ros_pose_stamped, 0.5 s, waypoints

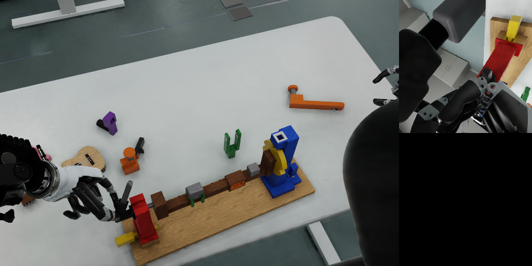R 442 -318 204, 43 90 -7, 89 -41 20, 38, tips -46 120 180, -51 179 197, -52 124 145, -72 130 134, -91 136 124. L 329 226 174, -43 -74 -51, 83 -11 -55, 16, tips 52 116 185, 55 169 196, 55 125 144, 76 130 135, 96 133 126. Camera -14 172 858, 56 -15 -82, -26 -97 0
right_pose: {position: {x: 0.4421, y: -0.3176, z: 0.2039}, orientation: {x: -0.576, y: -0.452, z: -0.610, w: 0.303}}
right_gripper: {position: 0.0382}
right_thumb: {thumb_x: -0.0464, thumb_y: 0.1200, thumb_z: 0.1796}
right_index: {index_x: -0.0505, index_y: 0.1791, index_z: 0.1966}
right_middle: {middle_x: -0.0524, middle_y: 0.1245, middle_z: 0.1449}
right_ring: {ring_x: -0.0716, ring_y: 0.1301, ring_z: 0.1338}
right_little: {little_x: -0.0909, little_y: 0.1361, little_z: 0.1237}
left_pose: {position: {x: 0.3286, y: 0.2258, z: 0.1740}, orientation: {x: 0.562, y: 0.662, z: -0.488, w: 0.086}}
left_gripper: {position: 0.0158}
left_thumb: {thumb_x: 0.0518, thumb_y: 0.1159, thumb_z: 0.1850}
left_index: {index_x: 0.0550, index_y: 0.1694, index_z: 0.1957}
left_middle: {middle_x: 0.0550, middle_y: 0.1250, middle_z: 0.1440}
left_ring: {ring_x: 0.0759, ring_y: 0.1297, ring_z: 0.1353}
left_little: {little_x: 0.0962, little_y: 0.1333, little_z: 0.1264}

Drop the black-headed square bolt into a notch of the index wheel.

right_gripper: {position: 0.0433}
right_thumb: {thumb_x: -0.0464, thumb_y: 0.1206, thumb_z: 0.1793}
right_index: {index_x: -0.0506, index_y: 0.1789, index_z: 0.1966}
left_pose: {position: {x: 0.2822, y: 0.1109, z: 0.2434}, orientation: {x: 0.379, y: 0.612, z: -0.688, w: 0.091}}
left_gripper: {position: 0.0000}
left_thumb: {thumb_x: 0.0517, thumb_y: 0.1159, thumb_z: 0.1851}
